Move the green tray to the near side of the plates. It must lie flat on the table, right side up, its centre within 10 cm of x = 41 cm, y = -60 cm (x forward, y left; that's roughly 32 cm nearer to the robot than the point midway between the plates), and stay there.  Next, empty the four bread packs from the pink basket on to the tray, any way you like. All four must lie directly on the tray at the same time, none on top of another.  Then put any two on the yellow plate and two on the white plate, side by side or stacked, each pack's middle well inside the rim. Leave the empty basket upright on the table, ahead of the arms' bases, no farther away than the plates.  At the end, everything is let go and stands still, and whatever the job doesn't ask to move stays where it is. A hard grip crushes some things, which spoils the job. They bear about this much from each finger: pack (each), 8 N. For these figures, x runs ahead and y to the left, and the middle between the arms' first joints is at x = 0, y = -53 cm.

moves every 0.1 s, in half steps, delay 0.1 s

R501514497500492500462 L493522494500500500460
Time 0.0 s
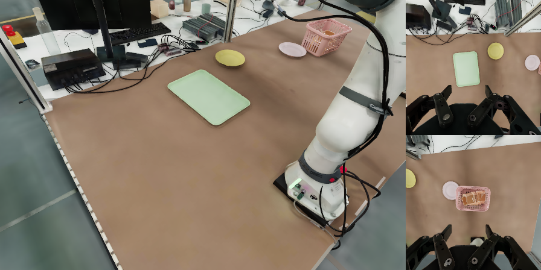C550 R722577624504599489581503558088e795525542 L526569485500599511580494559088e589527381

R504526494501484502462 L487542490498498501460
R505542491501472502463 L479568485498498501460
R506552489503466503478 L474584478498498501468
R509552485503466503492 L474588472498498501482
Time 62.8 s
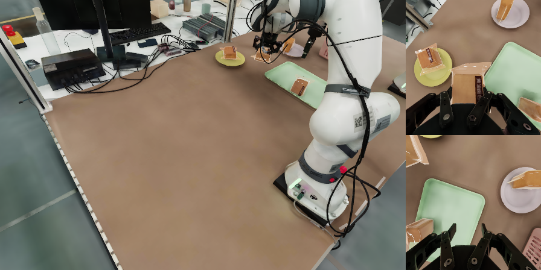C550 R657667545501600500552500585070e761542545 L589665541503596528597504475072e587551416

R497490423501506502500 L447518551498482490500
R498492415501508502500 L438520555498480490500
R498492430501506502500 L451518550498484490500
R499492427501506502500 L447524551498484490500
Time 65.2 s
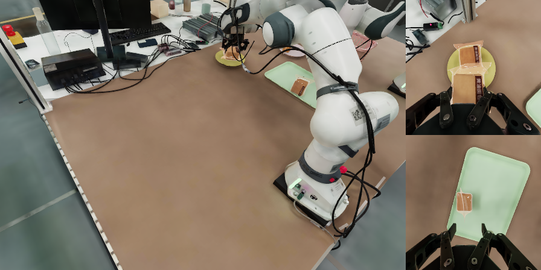C550 R658666495500600498555501584070e758541530 L554676555500597526600501497072e577575427

R477502492 L500492517
R477502496 L496486512
R476502499 L493488505
R476502499 L496492500
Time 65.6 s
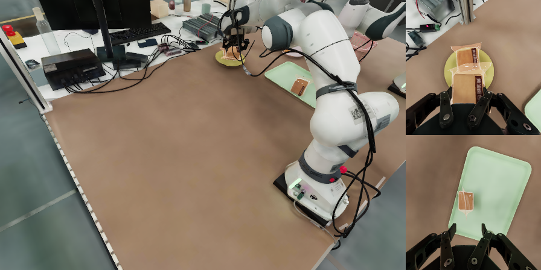C550 R658666494500600498555501584070e757542529 L555675558501596528600500497072e578577428

R478504498 L499498496
R480504499 L500500494
R487506499 L500502494
R492504501 L500502494
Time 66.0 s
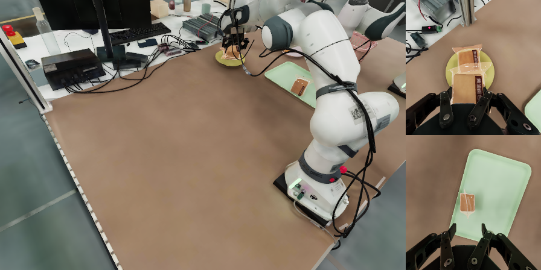C550 R656666494500600499555501583070e756543529 L554675558501596528600500497072e578577428

R497502503 L502500495
R501498504 L502500495
R503496503 L502500495
R503496503 L503500497
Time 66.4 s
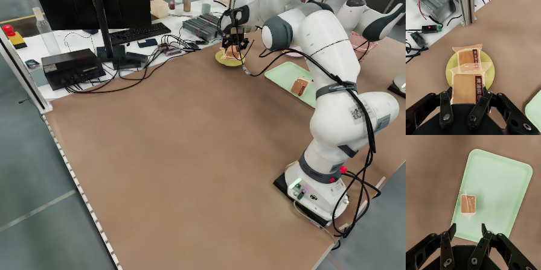C550 R655667494500600500556500583070e755544529 L554675558501596527600500497072e577577428

R503496503 L501498497
R503496503 L501496497
R505496502 L499496498
R505496502 L499496498
R505496502 L500496500
R505496502 L500496500
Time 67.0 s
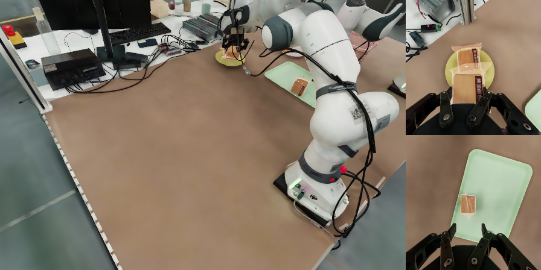C550 R655667494500600500556500583070e755544529 L554676558501596527600500497072e578577428

R505496502
R505496502
R505496502
R505498502
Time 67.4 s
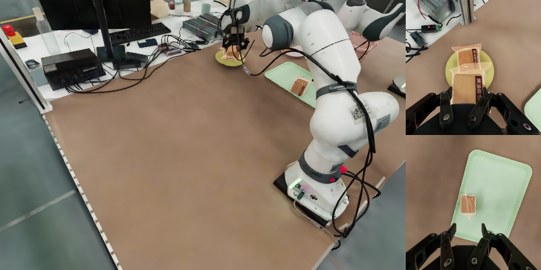C550 R655666494500600500556500583070e755544529 L554675558501596527600500497072e578577428

R504500500
R504502500
R504502500
hold
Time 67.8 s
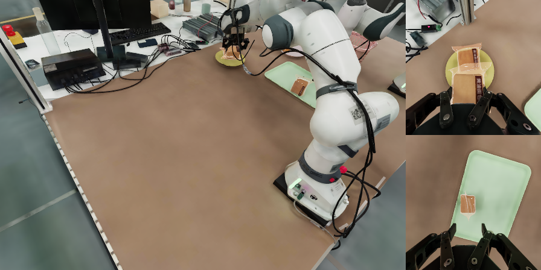C550 R655666494500600500556500583070e755543529 L554675558501596527600500497072e578577428

hold
hold
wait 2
R481510507 L501512504500492500500
R465518514 L503524507500486500500
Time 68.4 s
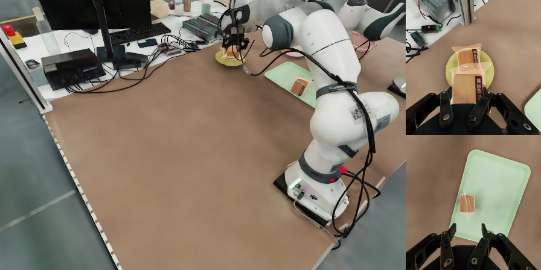C550 R656666494500600500556500583070e755543529 L554675558501596527600500498072e578577428

R442530523 L507538512500480500500
R420542526 L509550516500478500500
R415560519497496499500 L509554518500484500500
R421578512497494497500 L505554517500490500500
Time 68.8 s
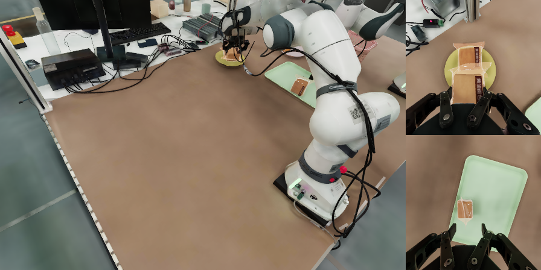C550 R650668500499600501557500582070e753546530 L555680557499596526600500507072e579578429

R441590504497494497500 L499546520503494501500
R458594497497494497500 L496536521
R467580494497494499500 L496524521
R470566490497494499500 L497516519
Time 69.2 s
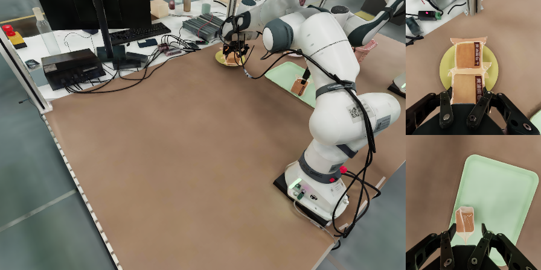C550 R646679501500600501556499583070e747553531 L556685557498596526600500508072e579581430

R475554493 L499510518
R474546493 L499508518
R474536493 L499508518501498502517
R474526495 L499508518501498502517
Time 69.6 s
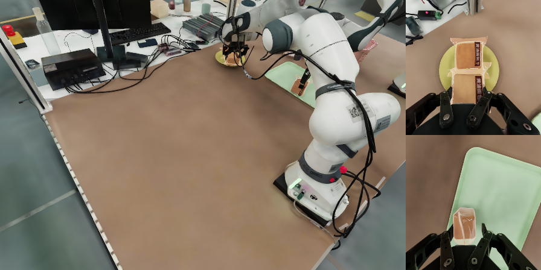C550 R646684501502600501556498583070e744556530 L556685558498596527600500508072e580582430

R474522495 L500508515501498502517
R474518495 L498506512500498500505
R474518495 L496504506
R476520494 L494500500
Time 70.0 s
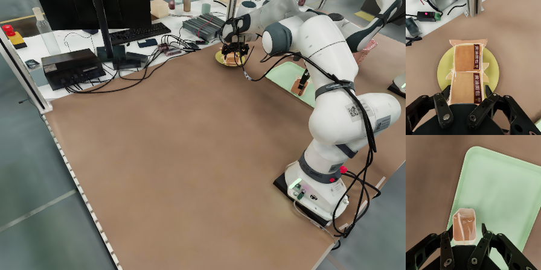C550 R645684501501600501556498583070e743557531 L556687560498596528600500509089e580584431

R478520494 L496496495
R483516494 L498496494
R490510496 L500496494
R495502498 L500498494
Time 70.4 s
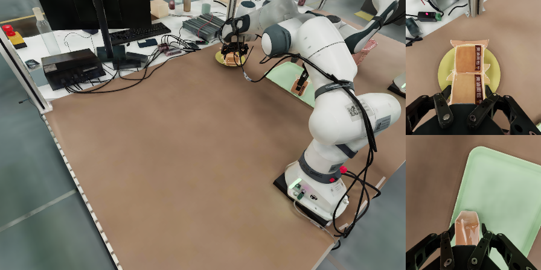C550 R643687500501600500555499584070e742560531 L555687560498596527600500510089e580586431

R500494500 L500498494
R503492501 L500498496
R505492502 L500498496
R507494501500500500474 L501476491
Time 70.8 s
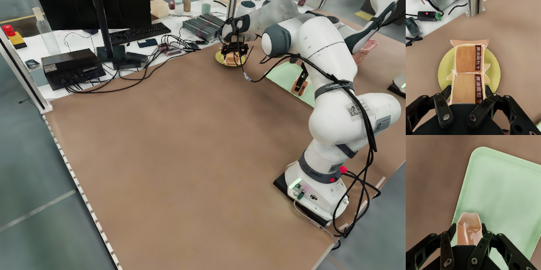C550 R642687500501600500555500584070e741561531 L555687560498596527600500510089e580585431

R507494501500500500474 L502452488
R507494501500500500474 L502424484
R507494501500500500489 L504404477
R510496503 L506412472
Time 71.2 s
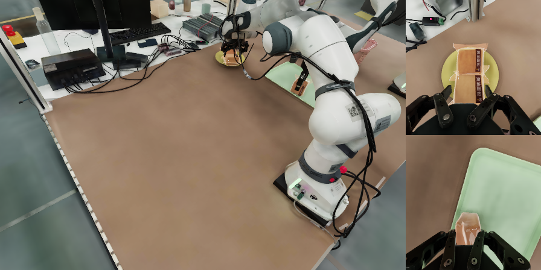C550 R642687500500600500554500584044e741561531 L555679561497596528600501509089e580581430

R510496503 L508414460495500498500
R510496503 L511418448492500497500
R510496503 L513426447490500497500
R507484501 L514424438488500496500
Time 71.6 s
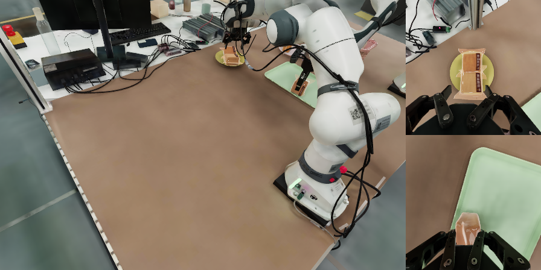C550 R642687500500600500554500584044e742560531 L554666557496597526600501509089e581572427

R505472502 L515424431485500495500
R503466501 L515432431487500494500
R503442503 L515442440489500494500
R508424503 L515454446491500495500
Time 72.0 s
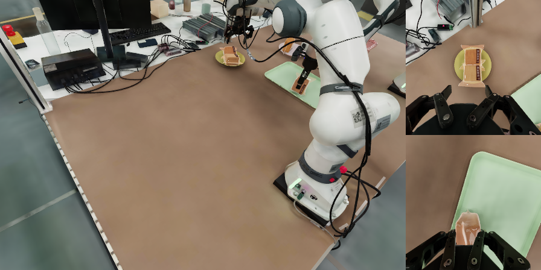C550 R642683501499600501554500584044e743558530 L555655550496598519600502509089e581563423

R510426503 L518468458493500494500
R519438527 L517484472495500493500
R528456549494502496500 L516494481500500494500
R536472568491502495500 L514500488500500494500
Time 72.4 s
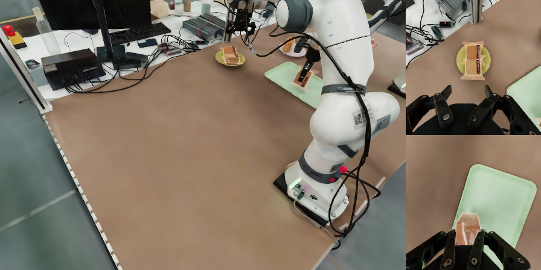C550 R643672506498600504554498584044e748552532 L555652546496599516600503509089e582559420

R540484579491502495500 L515502490501500493500
R538490579492502497500 L514500492501500493500
R537494576490500497500 L512498493501500493500
R525496546491500499500 L509496494
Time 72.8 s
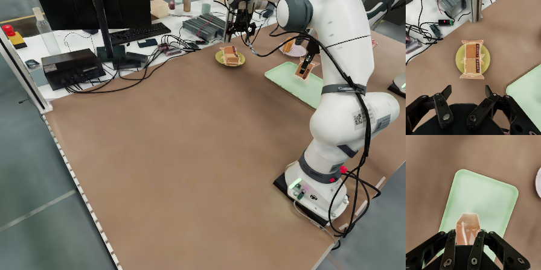C550 R648671521500600504553496585044e752548536 L556652545498599515600501510089e582558420

R525496546491500499500 L506496498
R522496549492502501500 L504496499
R525494561490502502500
R519494546490502502500
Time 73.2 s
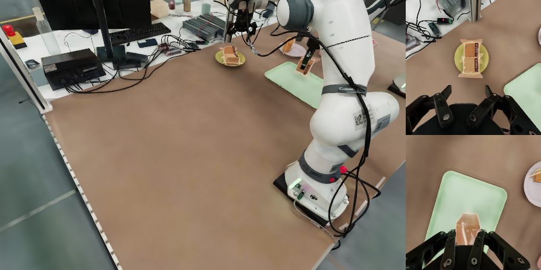C550 R651671530501600504552496585044e755546539 L557651544499599515600500510089e582557419

R520494555492502501500 L500502504
R521494556492502501500 L498502505
R522494565492500501500 L497502503
R515494548492502501500 L497502503
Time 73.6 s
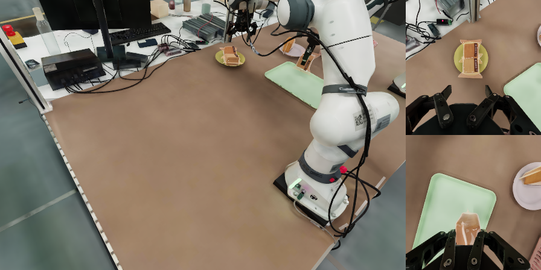C550 R655671541501600503552496585044e758544543 L557651544499599516600500509089e582557419

R515494554493502503500 L499502503
R515494559493502503500
R519494568493502503500
R513494555493502503500
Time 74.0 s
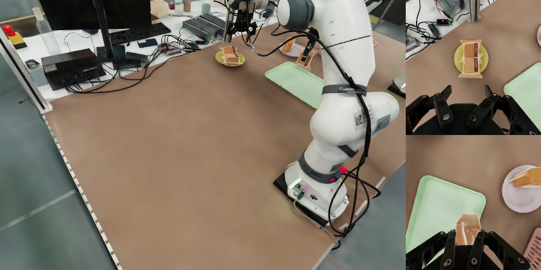C550 R659671551502600503551496586044e761543546 L557651544499599516600500509089e582557419

R513494559493502503500
R514494561493502503500
R516494571493500503500
R511494554493502503500
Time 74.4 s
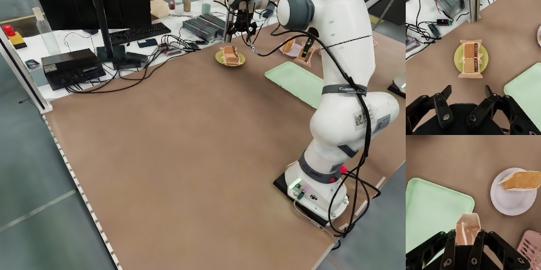C550 R663671564502600503551496586044e763542549 L557651544499599516600500509089e582557419

R512496558493502503500
R512498562493502505500
R516500571493502505500
R509498555493502505500
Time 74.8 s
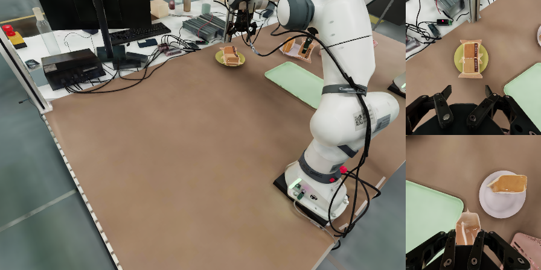C550 R666671574502600503550497586044e765542552 L557651544499599516600500509089e581557419

R511500560493502505500
R510502563493502505500
R512504573493502503500
R505504556493502503500
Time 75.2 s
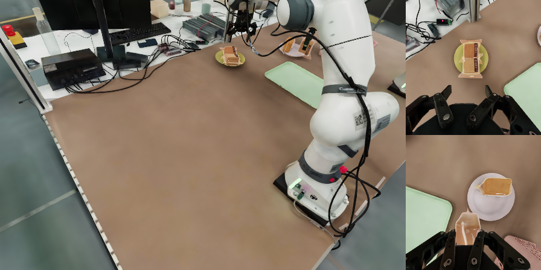C550 R670671584502600503550497587044e767542555 L557652544499599516600500509089e581557419

R503504555493502505500
R496504549493502505500
R491506547493502505500
R487506544493502505500
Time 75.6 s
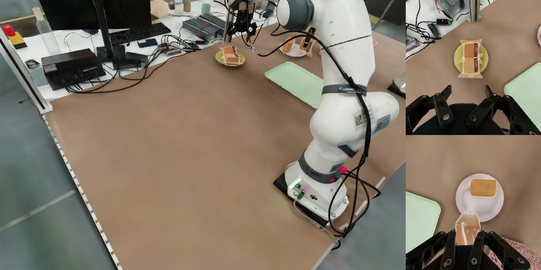C550 R674672593502600503550496587044e769542557 L557652544499599516600500509089e581557419

R483506539491502506500
R479506528491502506500
R477508522491504506500
R473510519491504506500
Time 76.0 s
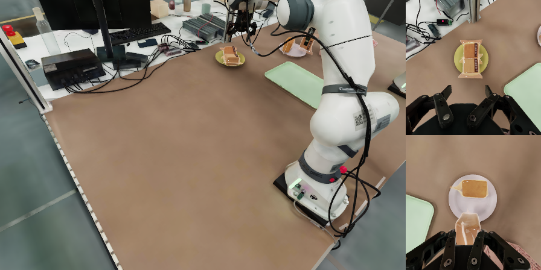C550 R676671598502600503550496587044e770542558 L557651544499599516600500509089e581557419

R473510519491502506500
R473512519491502506500
R474512521491502506500
R472514522491504506500
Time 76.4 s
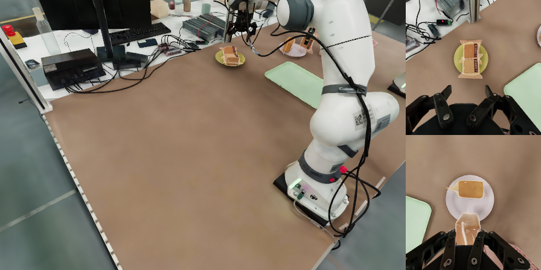C550 R677671601502600504549496587044e770543559 L557652545499599516600500509089e581557419

R470514516491504506500
R468512511491504506500
R468512506491502506500
R467512503491502506500
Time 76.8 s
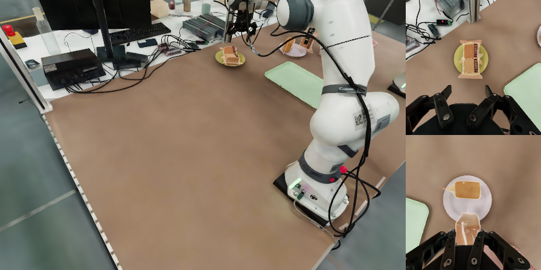C550 R678671602502600504550496587044e770543559 L557652545499599516600500509089e581557419

R467512503491502506500
R467512503491502506500
R470510506493502505500
R476506505
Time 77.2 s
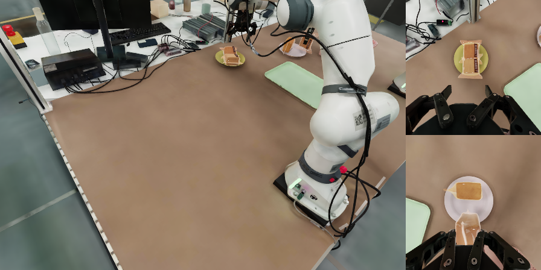C550 R675673602501600501550499586044e769544560 L557652545499599516600500509089e581557419

R484502504
R494498500
R499494498
R503494497
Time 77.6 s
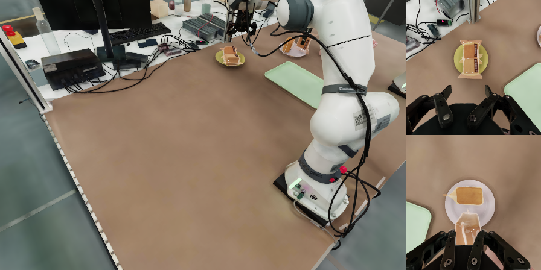C550 R673674603499600500551501586044e768546562 L557652545499599516600500509089e581557419

R505494496
R507494495
R507494497
R507494497
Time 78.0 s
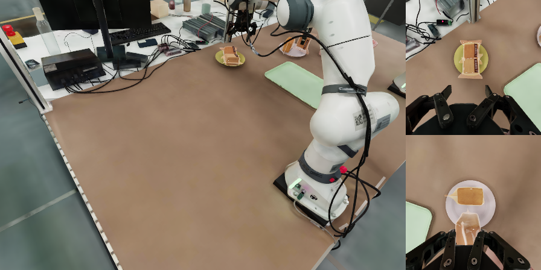C550 R673674603499600500550501586044e768546562 L557652545499599516600500509089e581557419

R508494499
R508494499
R508496499
R508496499
R507498497
R506500498
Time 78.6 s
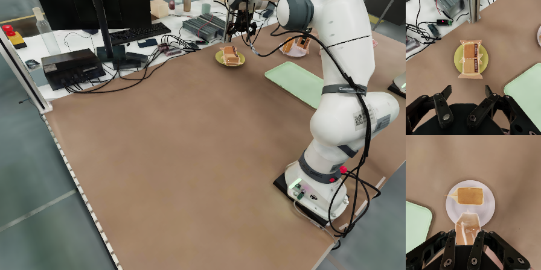C550 R673673603500600500550500586044e768546562 L557652545499599516600500509089e581557419

R506502498
R504502499
hold
hold
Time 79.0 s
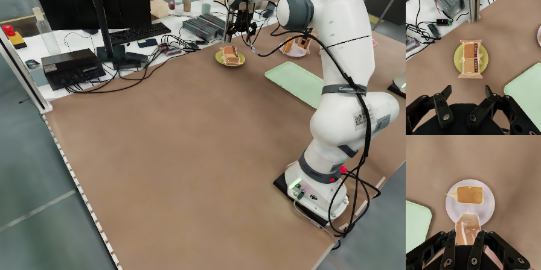C550 R674673603500600500550500586044e768546561 L557652544499599516600500509089e582557419

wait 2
R488516507
R479532513
R472548516
R464562519
R462568518
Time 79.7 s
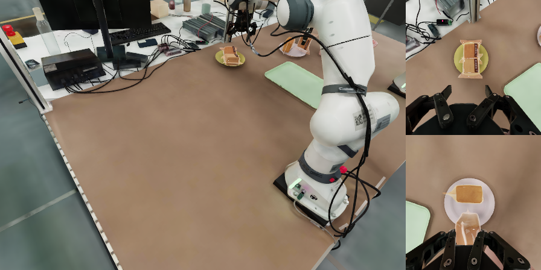C550 R674675603501600500550500586044e767547562 L557652544499599516600500509089e582557419

R464566519
R468558517
R473548518
R473534519
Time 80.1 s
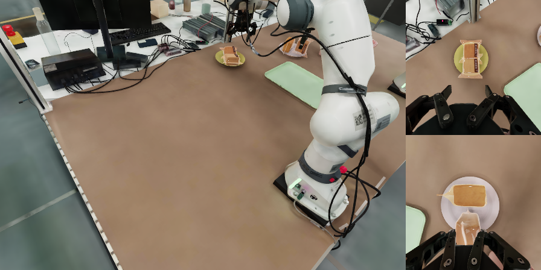C550 R673682603501600498551501586044e764550564 L557652544499599516600500509089e582557419

R475524519
R475518519
R477518518
R477518518503500501517
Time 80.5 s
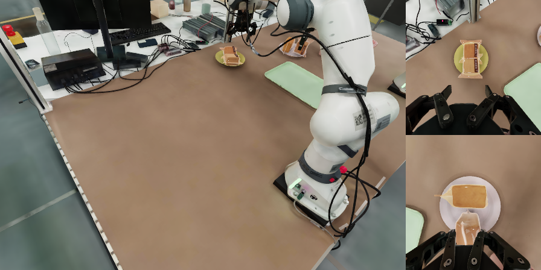C550 R672683603500600498551501586044e763552564 L557652544499599516600500509089e582557419

R479518517503500501517
R481518516504500500516
R486516512504500499505
R491512506
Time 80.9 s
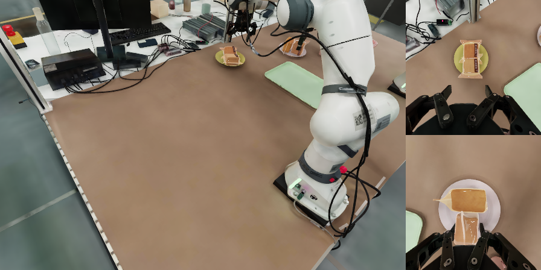C550 R670685605500600499550500586061e762553565 L557652544499599516600500509089e582557419

R496504500
hold
R504492499
R506492498
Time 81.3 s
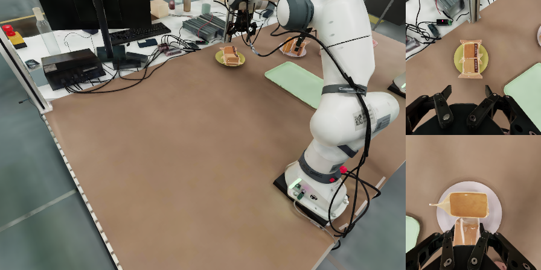C550 R669686605500600500551500586061e761555566 L557652544499599516600500509089e582557419

R507494497
R507494497
R507494497
R507494497
R509472496
R511450496
R514416492
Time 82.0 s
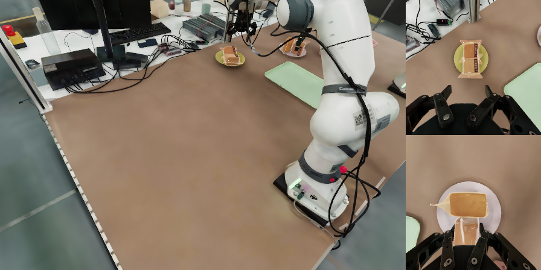C550 R669684606501600500551499586061e762554565 L557652544499599516600500509089e582557419

R516392487
R530380477
R541378468494500502500
R563388453493502503500
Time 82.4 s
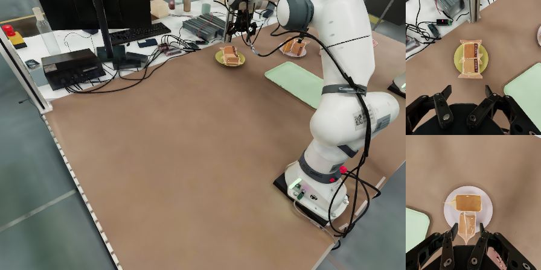C550 R671666606502600504551496586061e768545559 L557652544499599516600500509089e582557419

R581398444491500504500
R579422445491498504500
R572440449493496503500
R552468462493496503500
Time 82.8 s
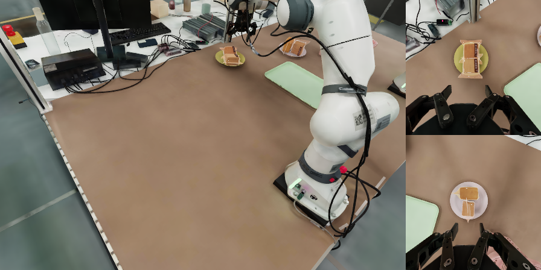C550 R678654601502600503552496585061e775537554 L557652544499599516600500509089e582557419

R531488470491496504500
R517500478491496504500
R508504482489496504500
R503504486490496506500
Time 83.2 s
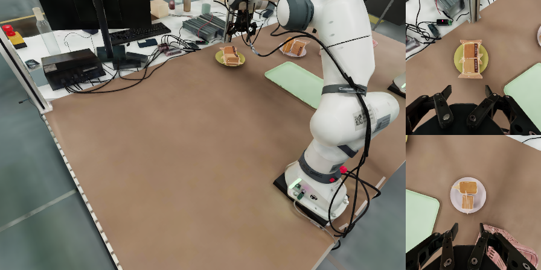C550 R682652599503600504552495585061e778533550 L557652544499599516600500509089e582557419

R501502487490496506500
R502500488493496505500
R500500494497498503500
R498498494
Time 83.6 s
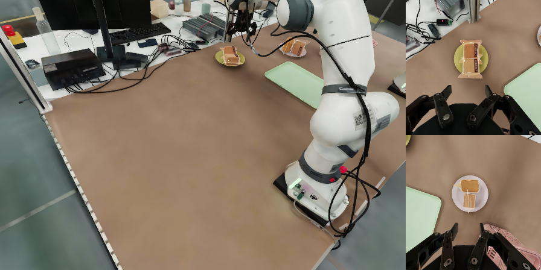C550 R683652598501600500551499586061e779533550 L557652544499599516600500509089e582557419

R497498497
hold
hold
hold
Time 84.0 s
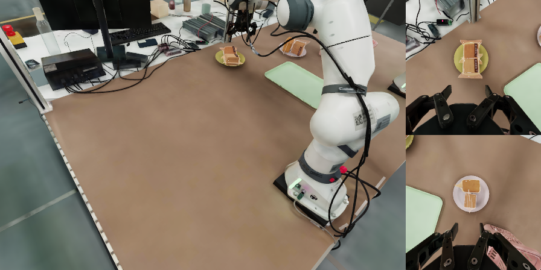C550 R682652597500600500551500586061e779533550 L557652544499599516600500509089e582557419

hold
hold
hold
hold
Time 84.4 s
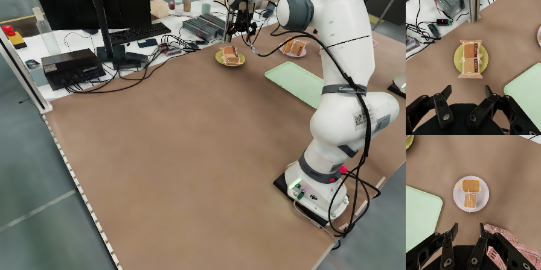C550 R682652597500600500551500586061e779533550 L557652544499599516600500509089e582557419

hold
hold
hold
hold
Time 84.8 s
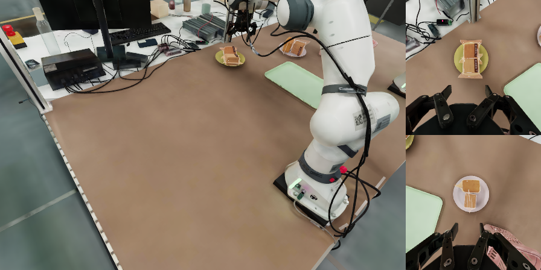C550 R682652597500600500551500586061e779533550 L557652544499599516600500509089e582557419

hold
hold
hold
hold
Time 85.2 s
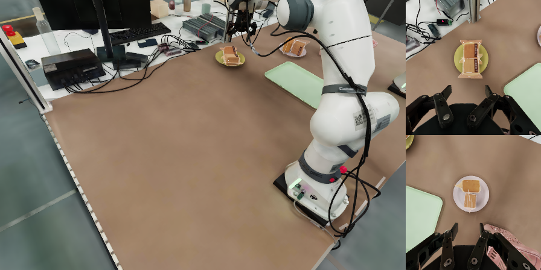C550 R682652597500600500551500586061e779533550 L557652544499599516600500509089e582557419

done
